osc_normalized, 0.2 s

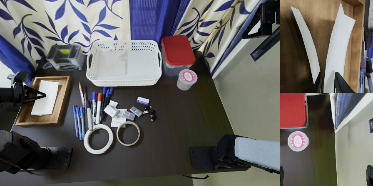R 270 -355 306, 46 1 -89, 1 -100 0, 98. L 243 396 18, 30 -70 -64, 5 -66 75, 17. Camera -18 -31 515, 48 -1 -88, 0 -100 0

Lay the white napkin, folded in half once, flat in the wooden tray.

[0.000, 0.000, 0.000, 0.000, 0.000, 0.000, -1.00, -0.007, 0.085, 0.066, -0.001, -0.010, 0.004, 0.59]
